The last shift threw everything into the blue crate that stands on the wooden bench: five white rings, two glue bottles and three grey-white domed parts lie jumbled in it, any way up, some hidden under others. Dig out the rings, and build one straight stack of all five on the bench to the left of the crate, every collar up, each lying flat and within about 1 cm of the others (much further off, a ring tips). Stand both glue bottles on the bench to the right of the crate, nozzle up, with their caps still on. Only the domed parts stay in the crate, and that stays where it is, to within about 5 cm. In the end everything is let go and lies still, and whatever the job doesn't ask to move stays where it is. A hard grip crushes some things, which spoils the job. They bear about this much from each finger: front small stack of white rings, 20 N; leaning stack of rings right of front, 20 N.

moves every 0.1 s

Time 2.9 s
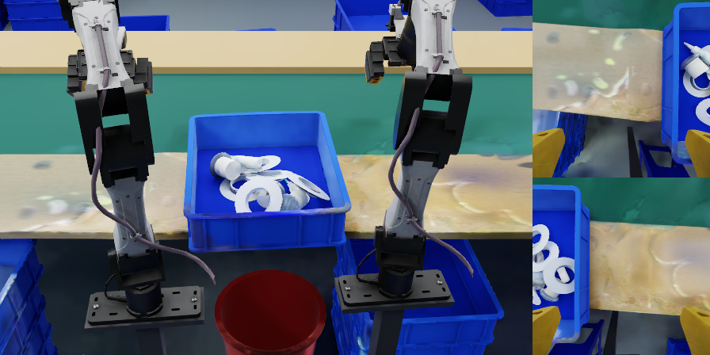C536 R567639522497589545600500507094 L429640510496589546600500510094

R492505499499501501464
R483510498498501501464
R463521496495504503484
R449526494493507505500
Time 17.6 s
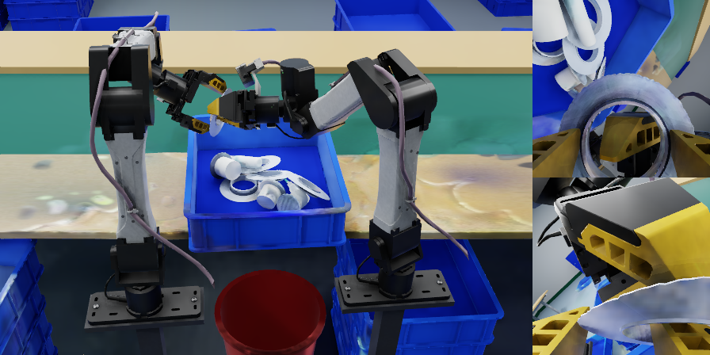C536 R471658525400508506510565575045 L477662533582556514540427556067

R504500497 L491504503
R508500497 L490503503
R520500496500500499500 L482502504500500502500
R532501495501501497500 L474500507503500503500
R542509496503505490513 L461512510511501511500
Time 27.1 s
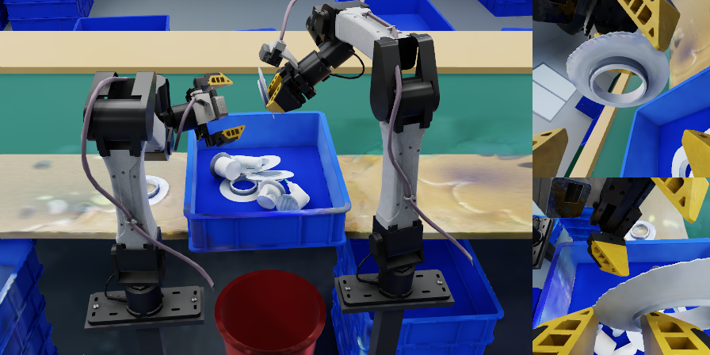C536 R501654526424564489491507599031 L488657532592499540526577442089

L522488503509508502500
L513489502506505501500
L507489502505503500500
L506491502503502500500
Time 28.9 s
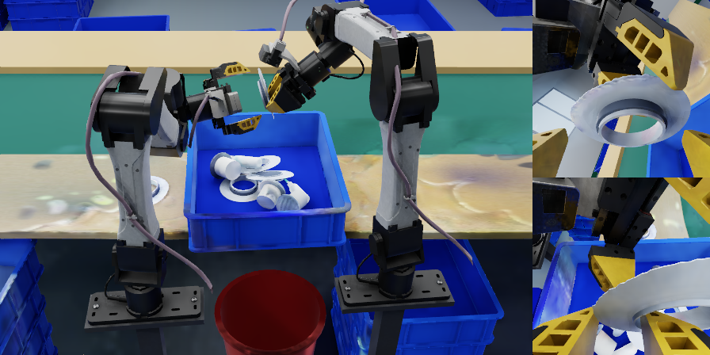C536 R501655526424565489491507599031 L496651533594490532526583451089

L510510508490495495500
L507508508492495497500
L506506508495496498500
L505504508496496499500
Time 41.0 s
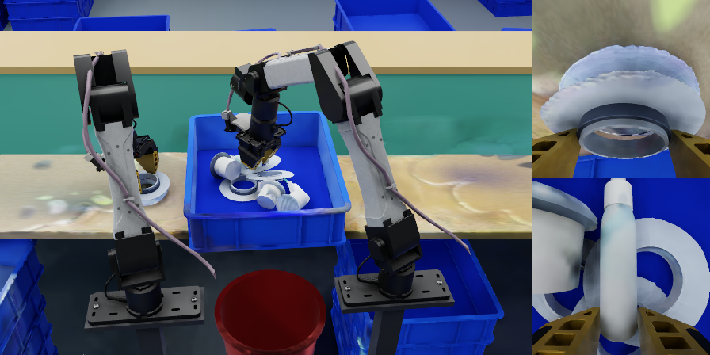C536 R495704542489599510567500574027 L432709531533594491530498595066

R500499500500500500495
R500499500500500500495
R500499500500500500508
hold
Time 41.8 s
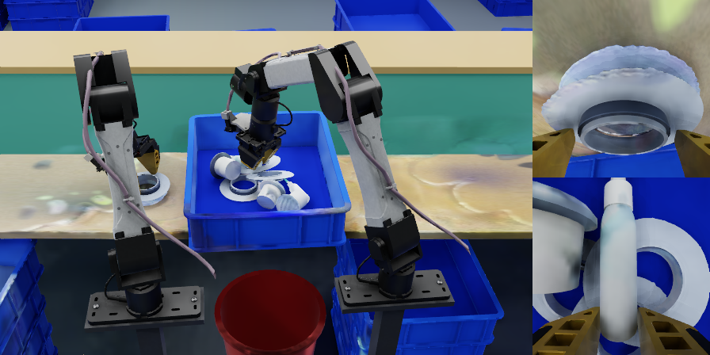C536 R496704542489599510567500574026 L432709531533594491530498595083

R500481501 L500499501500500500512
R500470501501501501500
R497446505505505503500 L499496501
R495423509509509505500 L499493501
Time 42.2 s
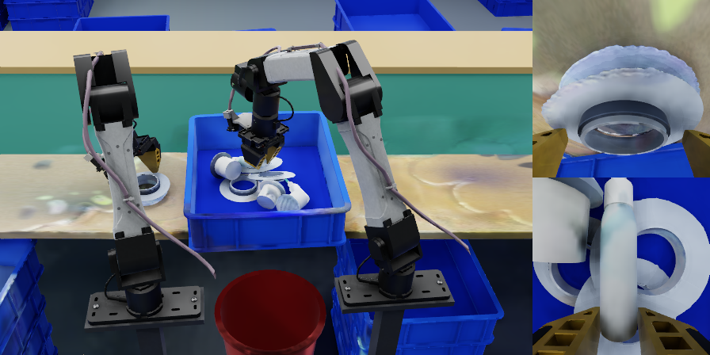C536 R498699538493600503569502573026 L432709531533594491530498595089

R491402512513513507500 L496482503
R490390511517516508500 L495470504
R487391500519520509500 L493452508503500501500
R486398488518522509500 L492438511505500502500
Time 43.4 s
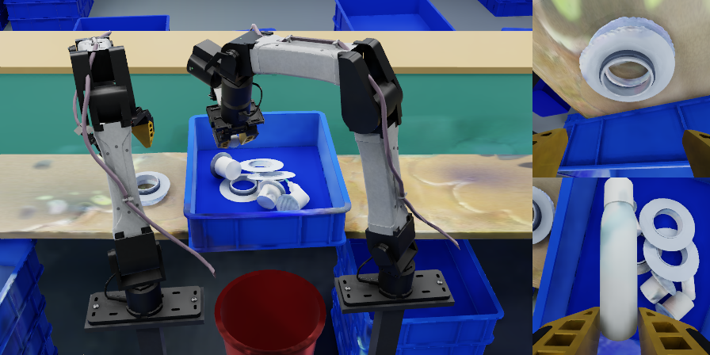C536 R483676516492594534595497530026 L430690531535593488530501595089

R503557486512527505500 L499484504505500502500
R504557491512526505500 L499488502504500501500
R504554497511523505500 L500494501
R505557501510521503500
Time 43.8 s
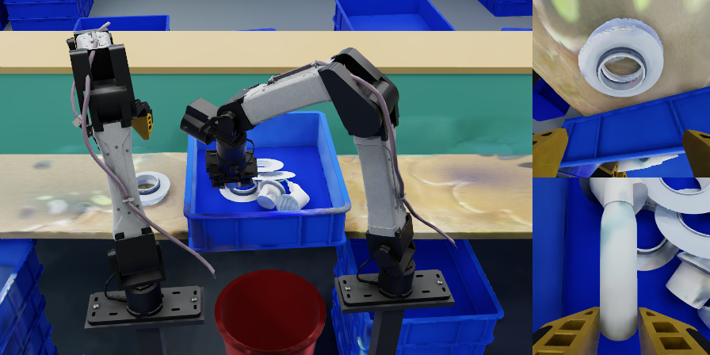C536 R482698511495590544600502509027 L429687532533594492530498595089

R507549502507516500500
R508537502505511498500
R506521503503507499500
R503513503503504500500
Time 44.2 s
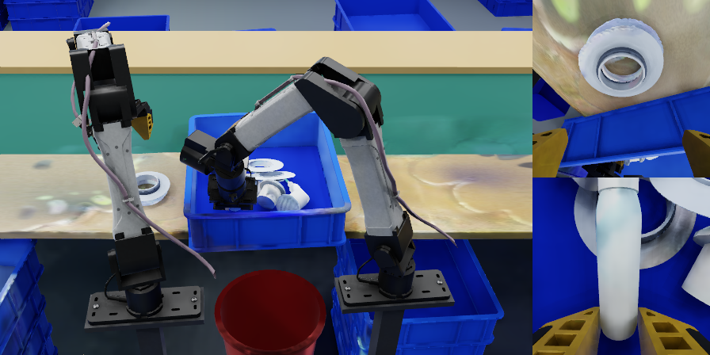C536 R484711511500588547600501498026 L429687532533594492530498595089

R501506503503502500500
R501502503
R501500503502500499517
R500499503502500499517
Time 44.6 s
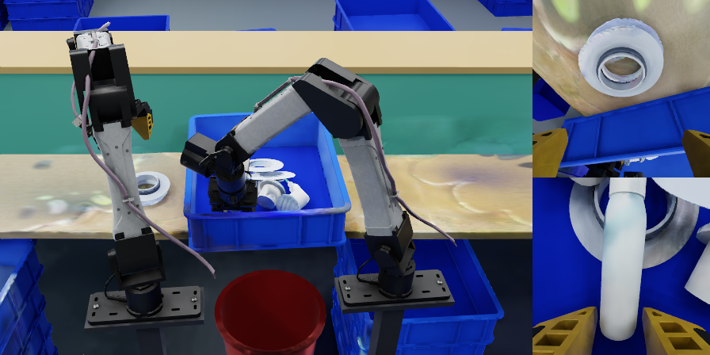C536 R484712511501588547600501497039 L429687532533594492530498595089

R500499503502500500509
R500499503
R501496500
R502493497
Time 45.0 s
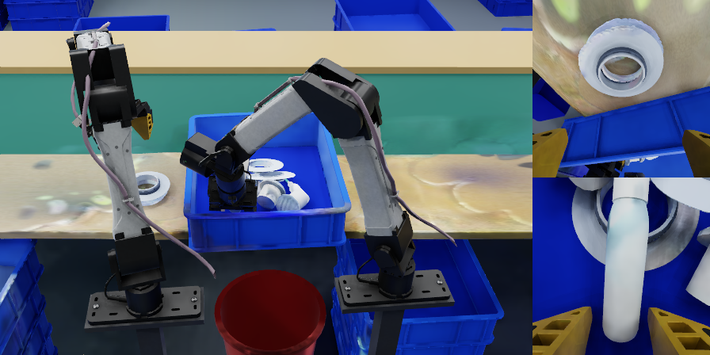C536 R483712512500588548600502497043 L429687532533594492530498595089

R501483491
R500472486
R499460493501501502515
R496449505501502505515
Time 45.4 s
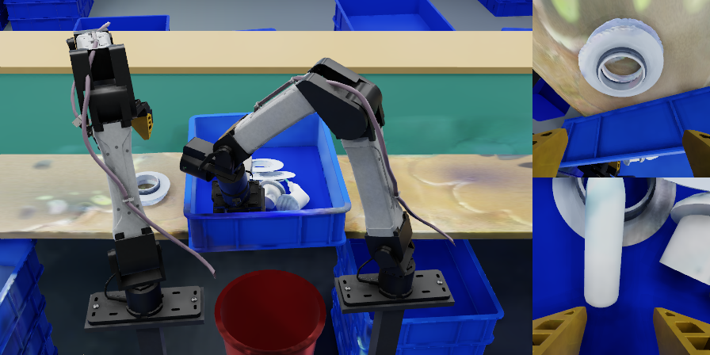C536 R488709506508589544600492498054 L429687532533594492530498595089

R499438528498502505507
R505432543494502503500
R513436558489501501500
R514445562486499500500
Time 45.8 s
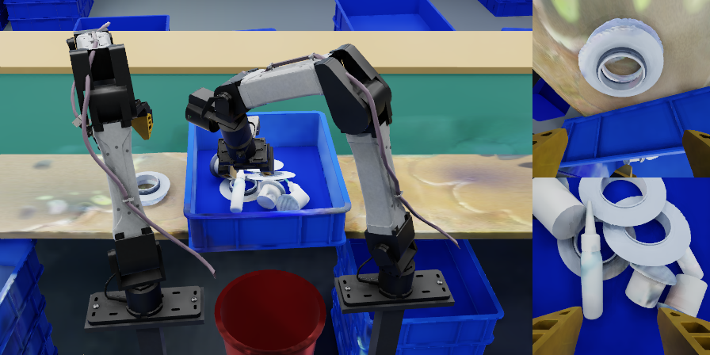C536 R492692516514592537599488493058 L429687532533594492530498595089

R516472564484497498500
R519496563482496496500
R519513556484495497500
R517519550487495499500
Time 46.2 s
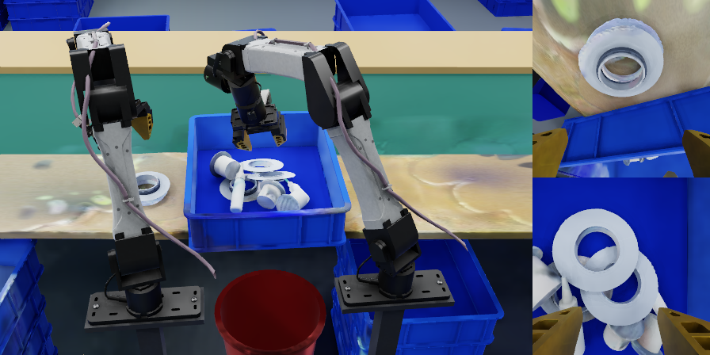C536 R500689540523596518597478494058 L429687532533594492530498595089

R510515531491495501500
R503509519495496502500
R499500508498497503500
R496495506500498504500
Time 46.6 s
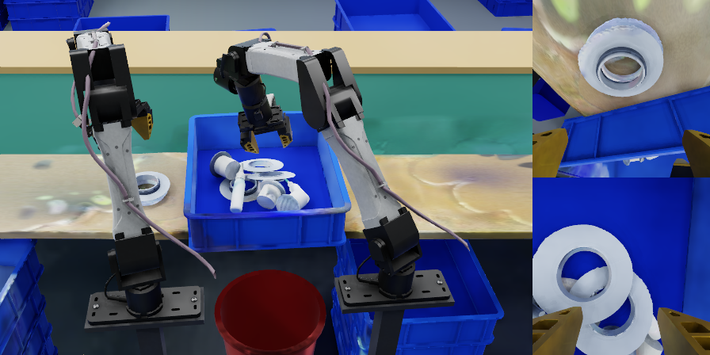C536 R503695546525596513597475498058 L430687532533594492530497595089

R496494505500499504500
R497494504500499504500
R496494504501499504500
R496494504500500504500
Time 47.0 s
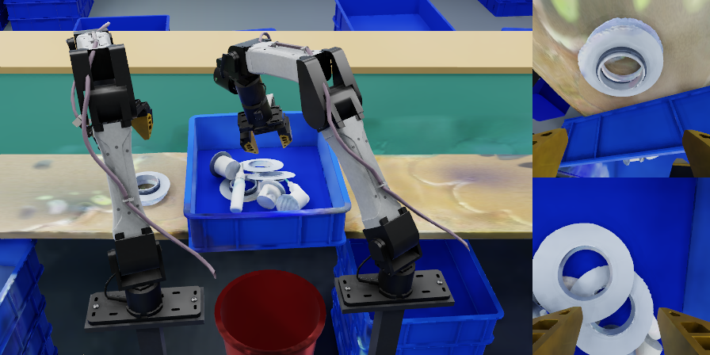C536 R503694546524596513597476499058 L430687532533594492530497595089

R497494503501500503500
R498495503
hold
R501498501
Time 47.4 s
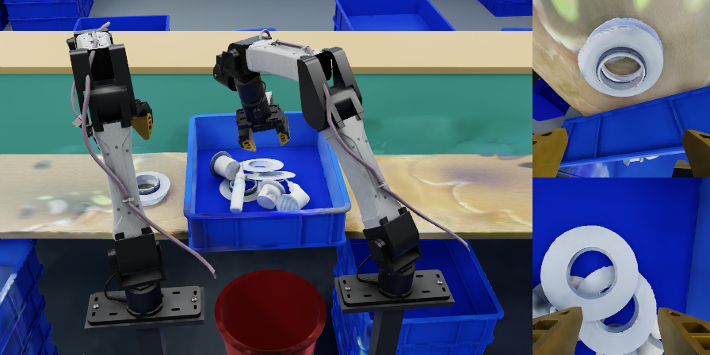C536 R502694546522597513597478500058 L430687532533594492530497595089

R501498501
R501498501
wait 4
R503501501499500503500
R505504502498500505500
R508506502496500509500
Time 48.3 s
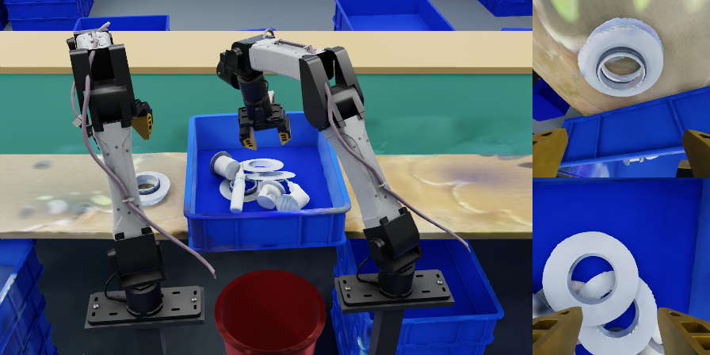C536 R502694548520597513598480499058 L430687532533594492530497595089

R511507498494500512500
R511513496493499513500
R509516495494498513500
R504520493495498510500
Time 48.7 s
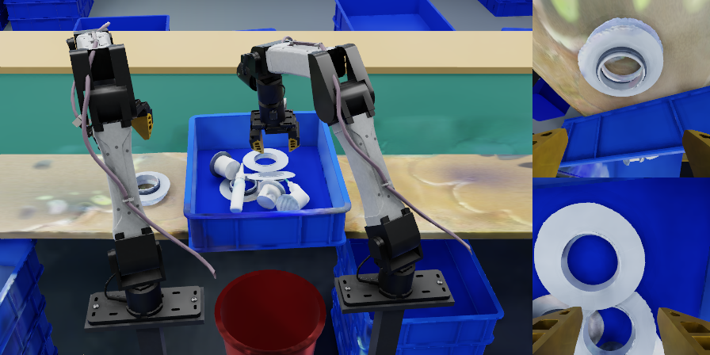C536 R507701551507599508600493497058 L430687532533594492530497595089

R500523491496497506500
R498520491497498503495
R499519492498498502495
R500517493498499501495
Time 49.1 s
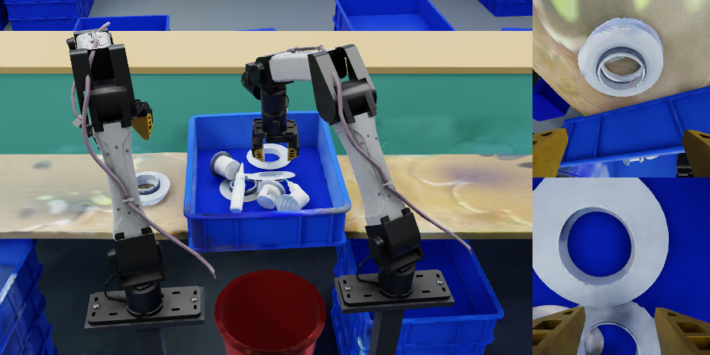C536 R506706551503600507600497499053 L430687532533594492530497595089

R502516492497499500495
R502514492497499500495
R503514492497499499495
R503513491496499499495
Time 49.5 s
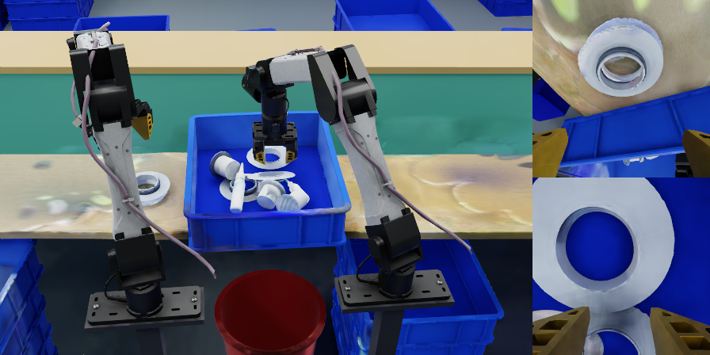C536 R506708551503600508600497499046 L430687532533594492530497595089

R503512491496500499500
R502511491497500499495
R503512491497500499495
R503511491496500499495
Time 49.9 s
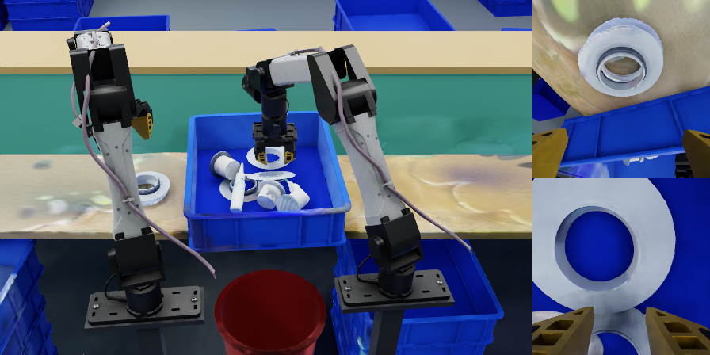C536 R506708551503600507600497499039 L430687532533594492530497595089

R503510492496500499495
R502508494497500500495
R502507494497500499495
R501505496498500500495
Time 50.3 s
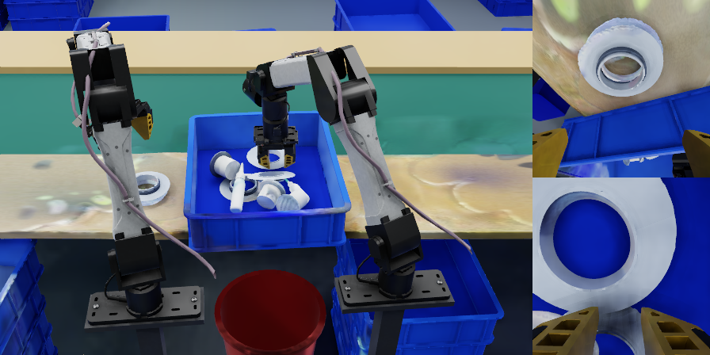C536 R507710549504600506600496499031 L430687532533594492530497595089

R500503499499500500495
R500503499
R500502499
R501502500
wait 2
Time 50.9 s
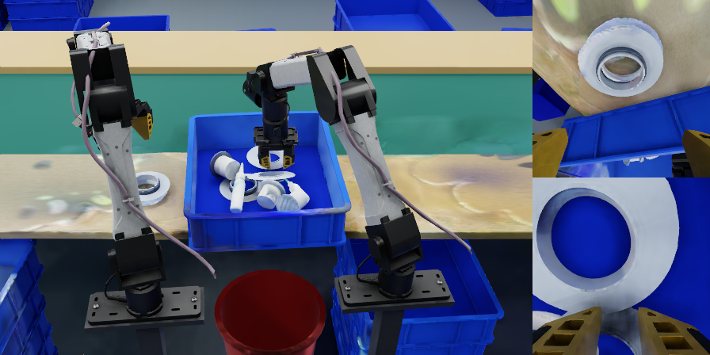C536 R507710549503600505600497499028 L430687532533594492530497595089

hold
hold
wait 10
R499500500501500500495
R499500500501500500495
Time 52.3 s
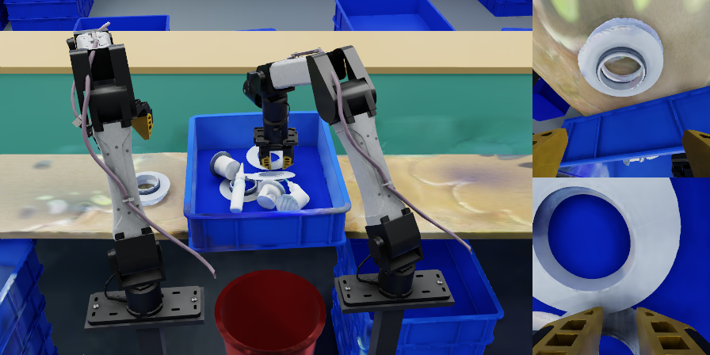C536 R507711549503600505600497499024 L430687532533594492530497595089

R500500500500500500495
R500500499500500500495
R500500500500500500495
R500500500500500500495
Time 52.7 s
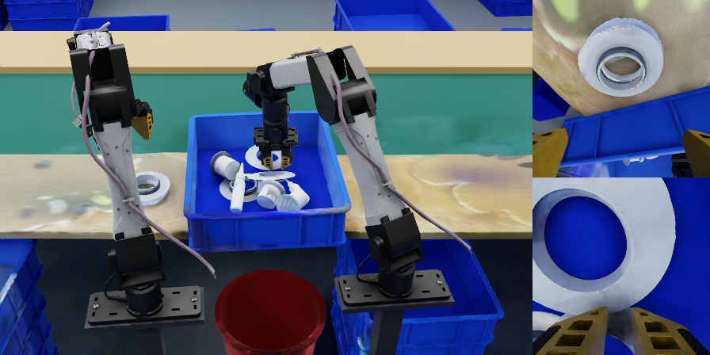C536 R507711549503600505600497499017 L430687532533594492530497595089

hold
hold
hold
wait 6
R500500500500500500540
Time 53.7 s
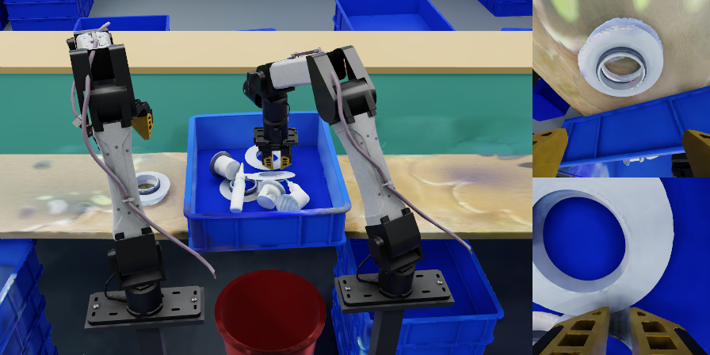C536 R507711549503600505600497499025 L430687532533594492530497595089

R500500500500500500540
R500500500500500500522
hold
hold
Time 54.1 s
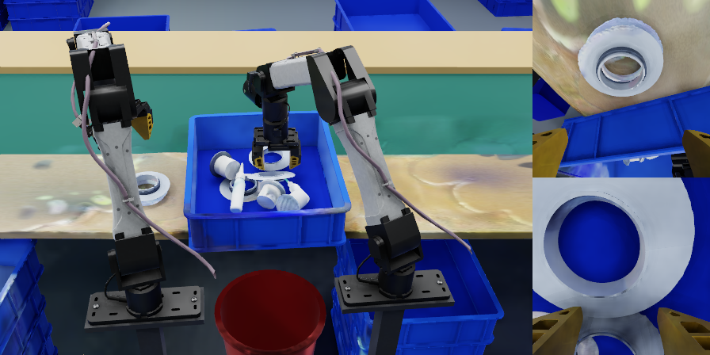C536 R507711549503600504600497499058 L430687532533594492530497595089

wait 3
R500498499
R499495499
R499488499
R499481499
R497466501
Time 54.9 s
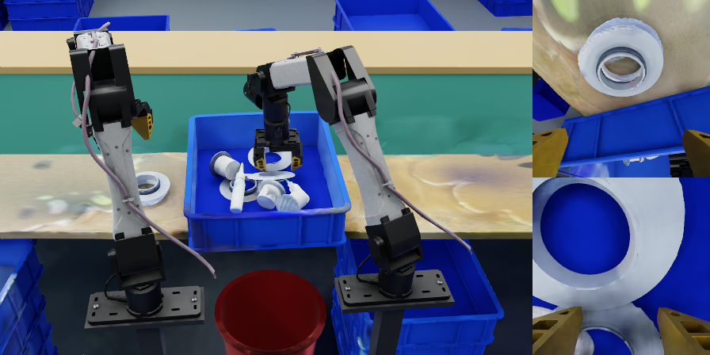C536 R509710546506600500600494500058 L430687532533594492530497595089

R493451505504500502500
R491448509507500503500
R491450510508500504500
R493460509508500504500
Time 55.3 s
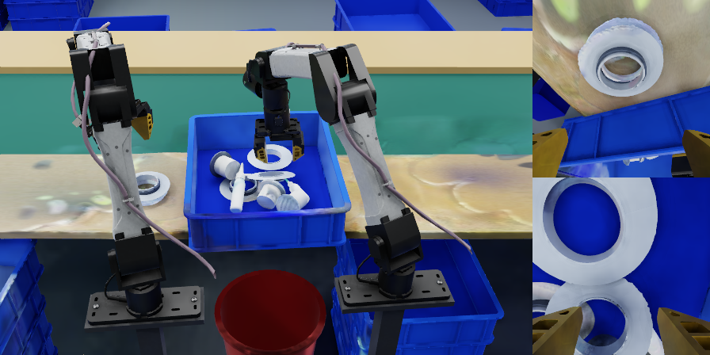C536 R509703546507600498600493500058 L430687532533594492530497595089

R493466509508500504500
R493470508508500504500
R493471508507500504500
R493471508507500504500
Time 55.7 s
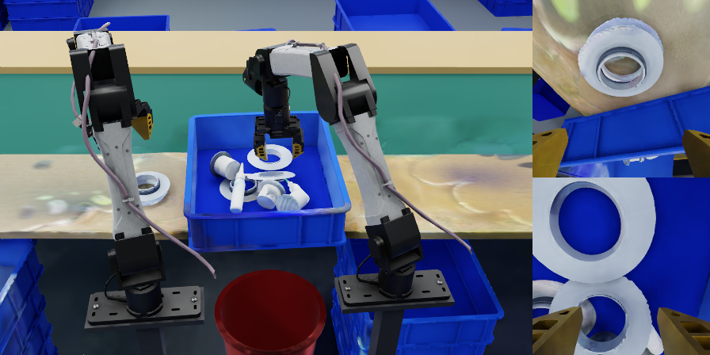C536 R509701546506600499600494500058 L430687532533594492530497595089

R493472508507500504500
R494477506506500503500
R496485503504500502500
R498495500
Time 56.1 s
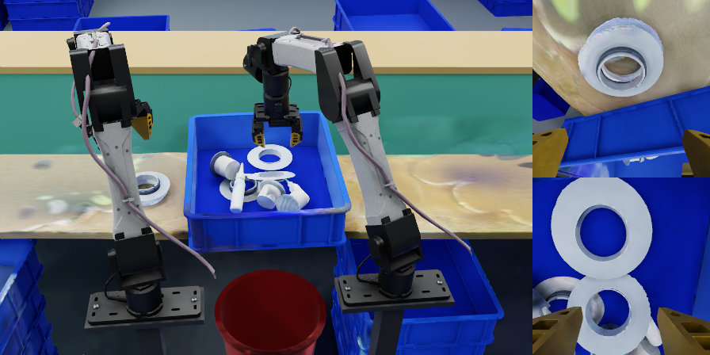C536 R507694549503600505600497499058 L430687532533594492530497595089

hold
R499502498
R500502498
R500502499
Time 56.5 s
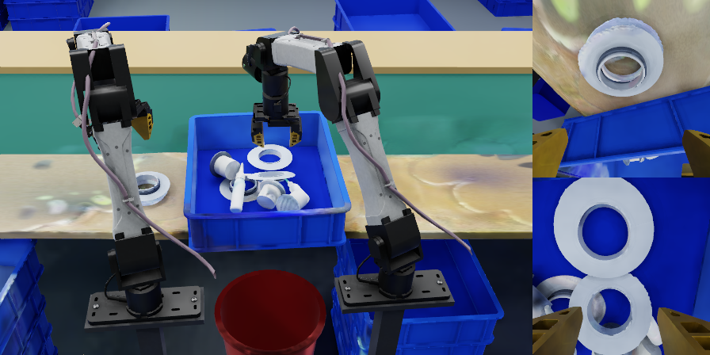C536 R507694548503600505600497499058 L430687532533594492530497595089

R501502499
R501502499
R501502499
R501502499
R501502499
R501502499
R501502499
R501502499
R501502499
R501502499
R501502499
R501502499
R501503500501503499500
R502504501503505499500
R503503503509510499500
R504499505513514498500
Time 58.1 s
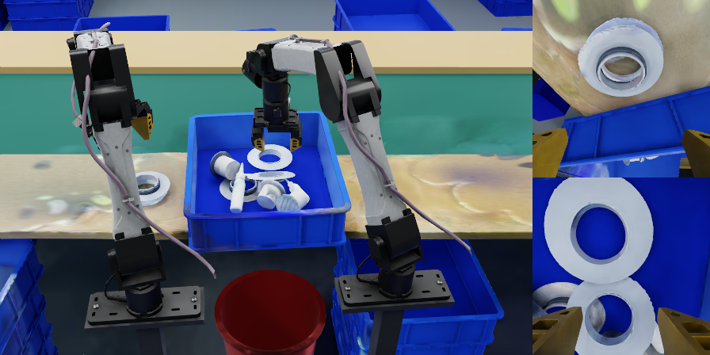C536 R507697548503600507600497495058 L430687532533594492530497595089

R505495505517518497500
R506494507519521497500
R508496506518523496500
R510497506518523496500
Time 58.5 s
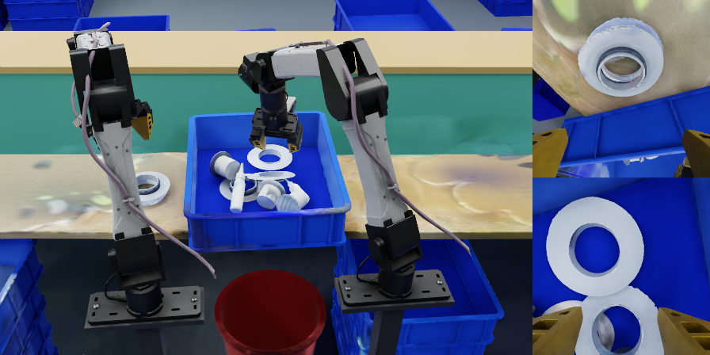C536 R507698549508597525597499475058 L430687532533594492530497595089

R512507510516520496500
R513516514513517497500
R514522515509512497500
R513526515505508497500
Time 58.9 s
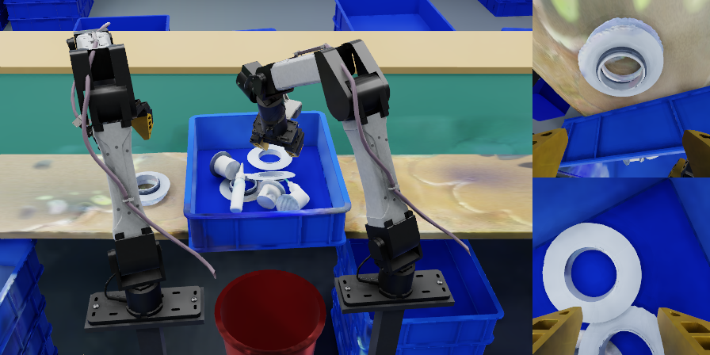C536 R508701553511592537592504462058 L430687532533594492530497595089

R513530512501505496495
R513534511499503496495
R515534508497503496495
R514530507497502496495
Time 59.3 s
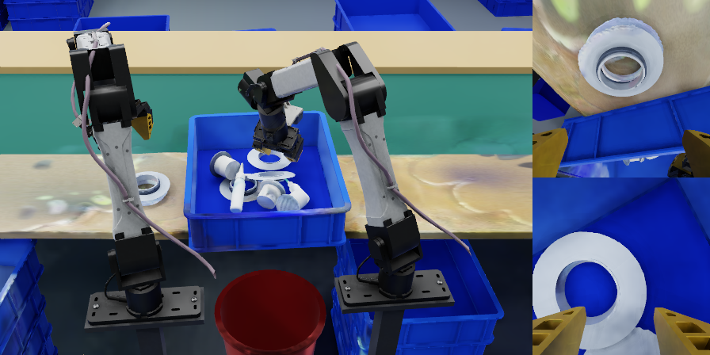C536 R509707555512592538591505459051 L430687532533594492530497595089

R511524506498501496495
R510521504498500496495
R510519503498500496495
R510517502498501496495
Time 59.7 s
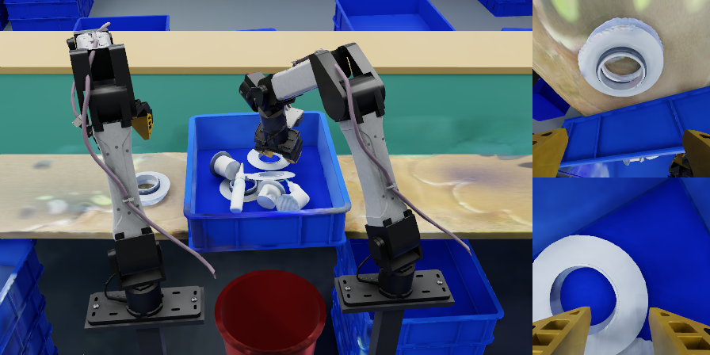C536 R509708556512592538591505459044 L430687532533594492530497595089

R510517502498501496495
R509517502498501496495
R509516502497501496495
R508513501498500497495
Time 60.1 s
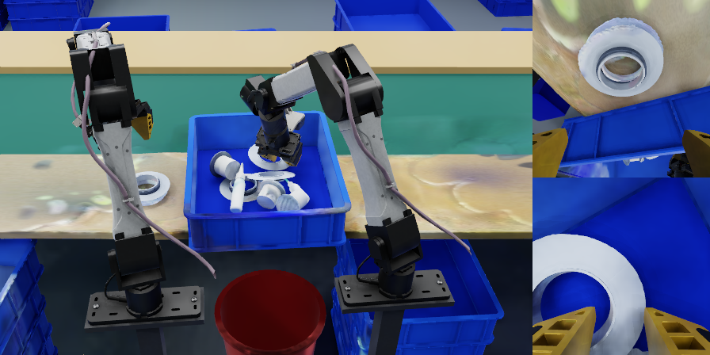C536 R511712556514592537591502459036 L430687532533594492530497595089

R505506502499500498495
R502503501500500499495
R501503501500500499495
hold
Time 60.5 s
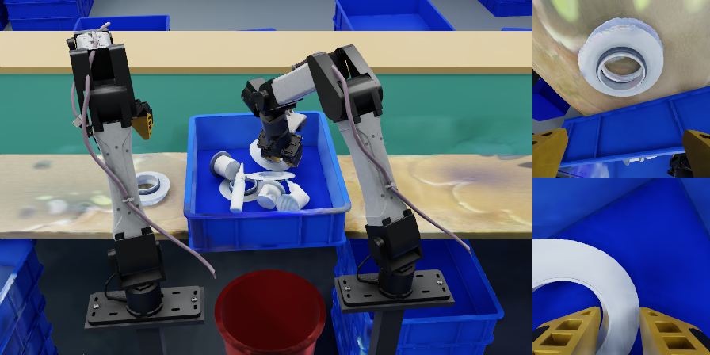C536 R512712557516592537591501459029 L430687532533594492530497595089

hold
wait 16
R499500500500500500495
R499500500500500500495
R499500500499500500495
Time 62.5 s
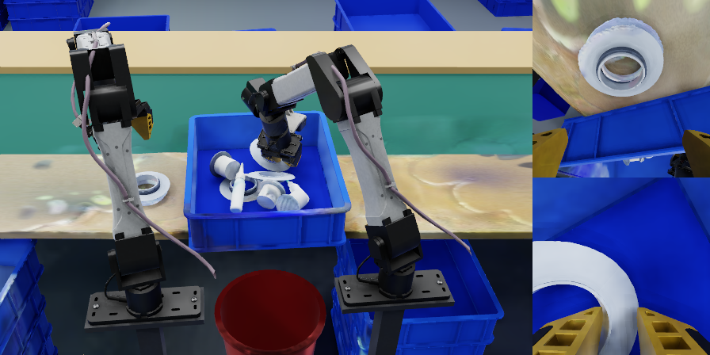C536 R512713557516591537591501459025 L430687532533594492530497595089

R499500499499500500495
R499500499499500500495
R500501499499500500495
R500501499499500500495
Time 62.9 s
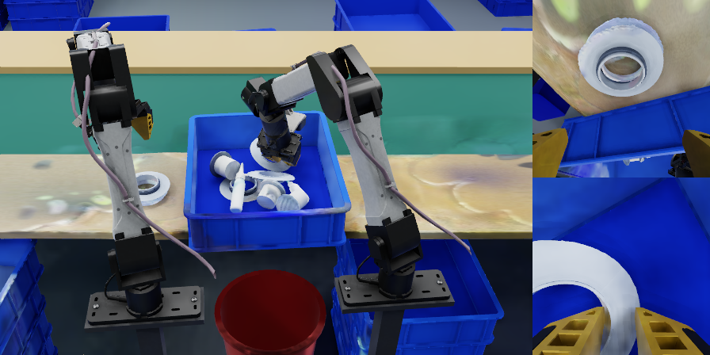C536 R512712557516591537591501459022 L430687532533594492530497595089

R500501499499500500495
R500501498499500500508
R500501498
R500502498
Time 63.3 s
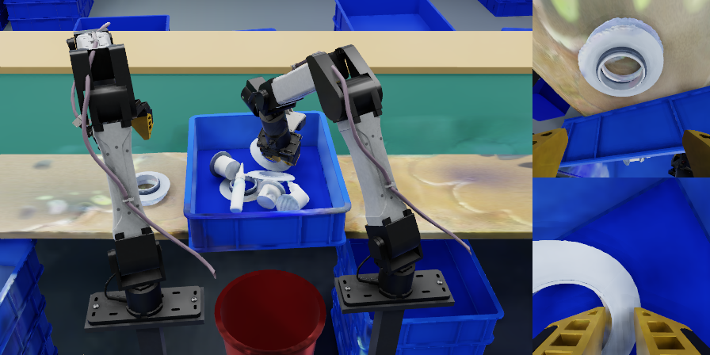C536 R512712558516591538591501459021 L430687532533594492530497595089

R500502498
R500502498
R500501498
R500501498
R500501498
R500501498
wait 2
R500501499499500500537
R500501499500500500537
R499499501501500501517
